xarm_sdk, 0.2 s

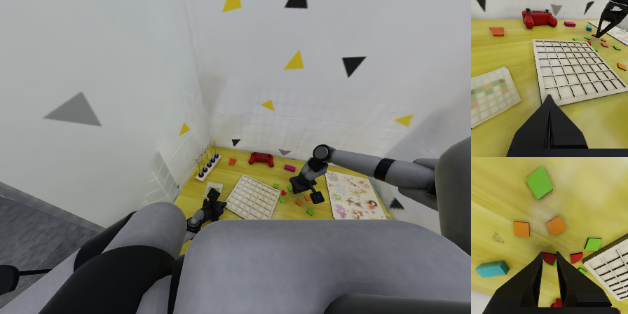R 400 -248 29, -3 -1 -100, -30 95 0, 23. L 336 112 21, 58 -65 -49, -68 -72 15, 0. Base. Camera 63 61 626, 69 0 -72, 0 -100 0
right.set_servo_cartesian([399.9, -248.0, 29.3, -179.8, -1.7, -162.6])
right.set_gripper_position(217)
left.set_servo_cartesian([335.8, 111.9, 20.7, 162.7, -59.4, -28.1])
left.set_gripper_position(0)
base.move(0.0, 0.0, 0.0)

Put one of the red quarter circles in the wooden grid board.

right.set_servo_cartesian([382.6, -223.8, 35.5, -179.9, -4.1, -166.9])
right.set_gripper_position(175)
left.set_servo_cartesian([334.9, 112.9, 18.9, 163.6, -58.8, -29.0])
base.move(-0.2, 0.0, 0.0)
